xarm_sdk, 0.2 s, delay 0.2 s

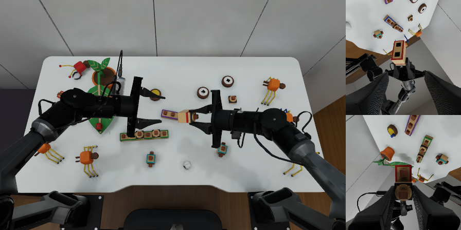R 243 -76 239, 31 79 -53, -84 -3 -54, 30. L 253 31 278, 8 -90 -43, 84 -17 52, 62. Camera -1 -1 854, 38 -1 -93, -2 -100 1
right.set_servo_cartesian([243.1, -76.3, 239.1, -134.8, 40.7, -54.5])
right.set_gripper_position(259)
left.set_servo_cartesian([253.1, 30.9, 277.5, 129.8, 47.8, 37.0])
left.set_gripper_position(534)

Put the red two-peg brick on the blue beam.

right.set_servo_cartesian([249.2, -79.2, 247.7, -135.7, 45.4, -60.3])
right.set_gripper_position(0)
left.set_servo_cartesian([258.6, 13.2, 269.6, 130.9, 51.7, 38.9])
left.set_gripper_position(524)
